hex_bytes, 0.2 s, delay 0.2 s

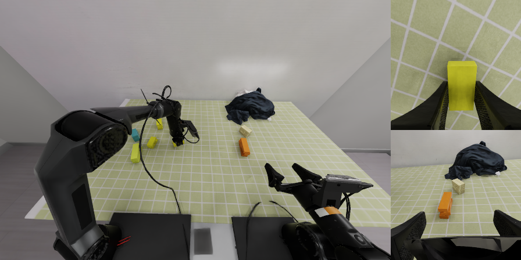R 314 373 170, -5 25 97, 100 7 3, 100. L -89 468 353, 0 100 0, 40 0 -92, 29. Camera 504, 1 73 68, 100 -1 0

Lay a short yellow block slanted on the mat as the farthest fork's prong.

8008008008008008000007F9801847800800800FFF
